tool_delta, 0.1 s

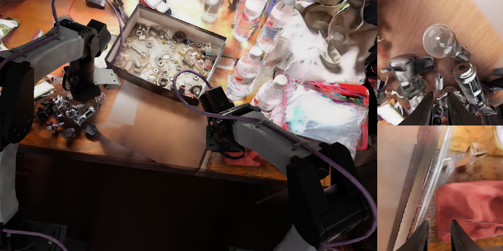R 201 810 284, 20 97 16, 98 -19 -4, 21. L -201 808 402, -16 98 -9, 44 -1 -90, 14. Camera 850, 11 92 38, 99 -12 0

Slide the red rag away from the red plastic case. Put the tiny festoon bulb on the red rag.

R493501506501498499499 L500500500500500500499
